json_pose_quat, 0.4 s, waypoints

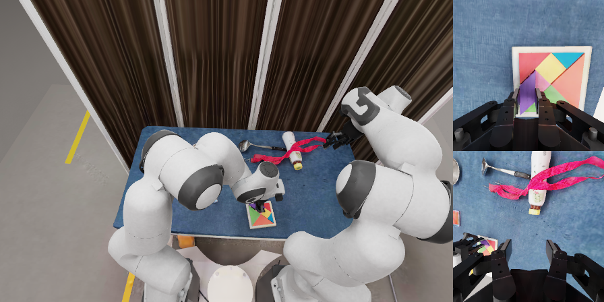R 505 -385 269, 0 35 -94, 28 -90 -33, 50. L 314 -100 36, 0 0 -100, -98 -19 0, 22. Camera -127 35 1111, 56 2 -83, 7 -100 2
{"right": {"position": [0.505, -0.385, 0.269], "rotation": [0.175, -0.974, -0.140, -0.023], "gripper": 0.050}, "left": {"position": [0.314, -0.100, 0.036], "rotation": [0.001, -0.771, 0.637, 0.000], "gripper": 0.022}}

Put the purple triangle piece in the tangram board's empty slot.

{"left": {"position": [0.315, -0.100, 0.031], "rotation": [0.001, -0.771, 0.637, 0.001], "gripper": 0.000}}
